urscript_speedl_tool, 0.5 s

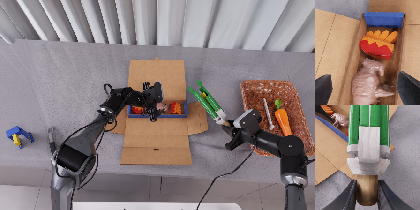R 244 700 313, -52 61 60, 75 0 66, 22. L 14 787 449, 58 76 30, 20 22 -95, 73. Camera 854, 0 87 49, 100 0 0

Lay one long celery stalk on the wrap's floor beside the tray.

speedl(in_tool([0.000, 0.000, 0.000, 0.00, 0.00, 0.00]), a=5) # right
rq_move(255) # right
speedl(in_tool([0.001, 0.002, -0.019, 0.22, -0.13, 0.16]), a=5) # left
rq_move(68) # left
